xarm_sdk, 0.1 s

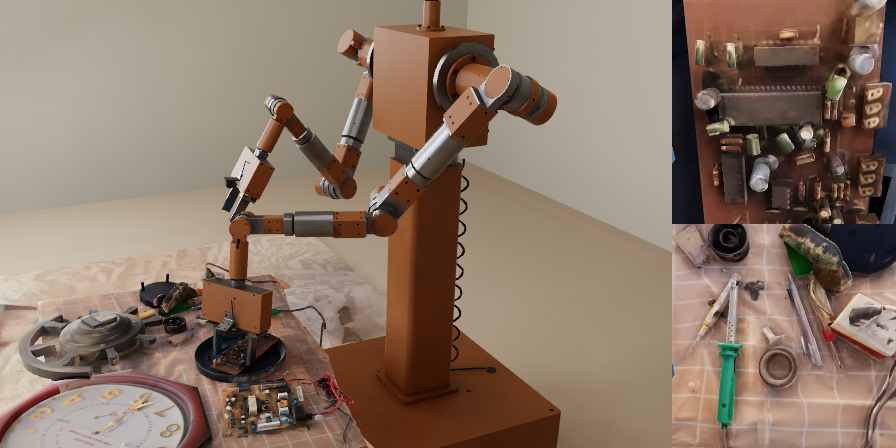R 458 -176 264, 49 -5 -87, -9 -100 0, 88. L 554 132 39, 12 9 -99, 61 -80 0, 83. Base. Camera 965 1624 908, -38 -86 -34, -91 40 0
right.set_servo_cartesian([457.9, -175.7, 263.7, 179.7, -29.8, -5.0])
right.set_gripper_position(850)
left.set_servo_cartesian([553.8, 131.7, 39.4, -180.0, -8.7, 37.3])
left.set_gripper_position(801)
base.move(0.0, 0.0, 0.0)

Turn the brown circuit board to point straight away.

right.set_servo_cartesian([458.0, -175.7, 263.8, 179.7, -29.8, -4.9])
left.set_servo_cartesian([553.7, 131.4, 36.6, -179.9, -8.7, 37.4])
left.set_gripper_position(791)
